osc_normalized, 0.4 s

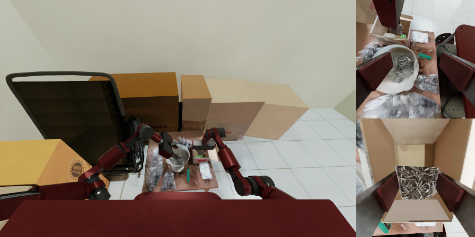R 601 -185 86, 19 0 -98, -2 -100 -1, 52. L 505 7 228, -5 -64 -77, -98 -10 14, 73. Base. Camera 93 0 949, 71 0 -70, 0 -100 0

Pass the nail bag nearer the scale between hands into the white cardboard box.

[-0.006, 0.016, -0.089, -0.002, 0.002, 0.003, -0.03, -0.001, 0.017, -0.001, 0.021, -0.028, -0.012, -0.57, 0.000, 0.000, 0.000]
